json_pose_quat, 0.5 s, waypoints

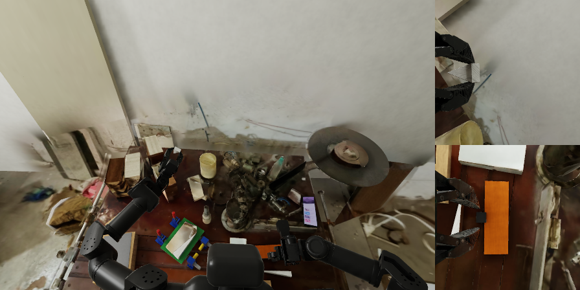R 262 -237 73, 19 3 -98, 13 -99 0, 39. L 707 309 291, 99 -12 -10, -15 -85 -50, 35. Camera -92 34 1226, 68 4 -74, 7 -100 1
{"right": {"position": [0.262, -0.237, 0.073], "rotation": [0.007, -0.993, -0.063, -0.097], "gripper": 0.039}, "left": {"position": [0.707, 0.309, 0.291], "rotation": [0.135, -0.703, 0.235, -0.658], "gripper": 0.035}}

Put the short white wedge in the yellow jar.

{"right": {"position": [0.262, -0.237, 0.072], "gripper": 0.040}, "left": {"position": [0.783, 0.225, 0.266], "rotation": [-0.019, -0.800, 0.228, -0.555], "gripper": 0.000}}
